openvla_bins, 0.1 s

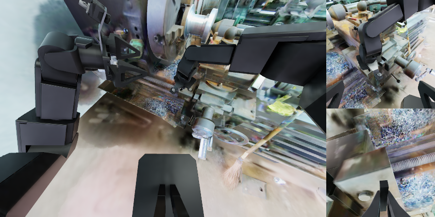R 121 -128 570, 10 28 96, -73 -63 26, 9. L -71 -138 285, 90 -8 43, 30 83 -47, 100. Base. Camera 1376, -1 -50 -87

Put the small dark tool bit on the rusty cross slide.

128 131 121 125 131 135 0 128 128 128 128 128 128 254 128 128 128
